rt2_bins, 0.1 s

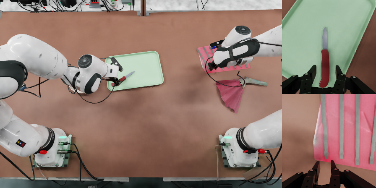R 458 -455 51, 0 0 -100, 35 -94 0, 28. L 372 170 59, 20 -28 -94, -82 -58 0, 48. Camera -97 12 1028, 36 1 -93, 0 -100 -1

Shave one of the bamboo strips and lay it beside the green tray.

0 129 128 127 128 128 128 176 128 128 126 128 128 127 118
